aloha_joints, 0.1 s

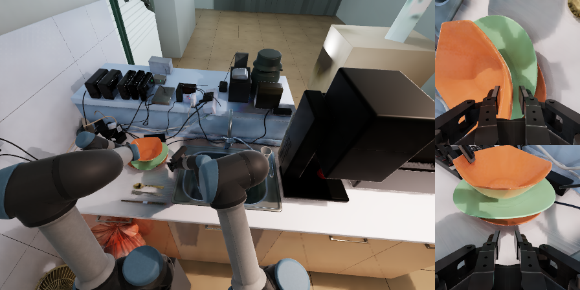R joints -153 -46 106 -199 -60 -23, 530 303 70, 36 75 -56, 90 -44 0, 20. L joints -155 -69 112 -148 -117 148, 526 520 101, 39 -31 -86, -69 52 -50, 26. Camera -122 6 973, 67 3 -74, 8 -100 2
[-2.708, -1.197, 1.955, -2.579, -2.037, 2.591, 0.31, -2.678, -0.806, 1.842, -3.468, -1.039, -0.405, 0.23]

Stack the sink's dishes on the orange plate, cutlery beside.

[-2.704, -1.194, 1.956, -2.581, -2.044, 2.593, 0.31, -2.678, -0.806, 1.842, -3.468, -1.039, -0.405, 0.23]
